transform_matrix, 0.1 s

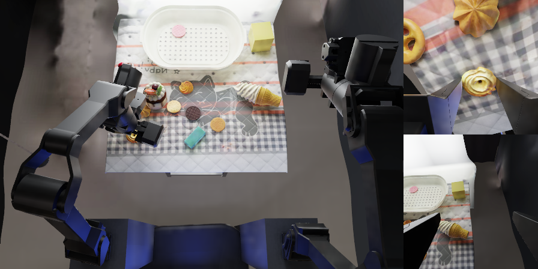R 357 -261 290, 77 -2 -64, -3 -100 0, 86. L 301 180 19, -1 0 -100, -35 -94 0, 39. Camera 27 -4 862, 31 -1 -95, -1 -100 1
right matrix: 0.642 -0.031 0.766 0.357 -0.023 -1.000 -0.021 -0.261 0.766 -0.004 -0.643 0.290; gripper: 0.086
left matrix: 0.936 -0.352 -0.007 0.301 -0.352 -0.936 0.001 0.180 -0.007 0.002 -1.000 0.019; gripper: 0.039

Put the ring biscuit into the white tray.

right matrix: 0.643 -0.030 0.765 0.357 -0.021 -1.000 -0.021 -0.261 0.766 -0.003 -0.643 0.290
left matrix: 0.936 -0.352 -0.006 0.301 -0.352 -0.936 0.000 0.180 -0.006 0.002 -1.000 0.023; gripper: 0.030
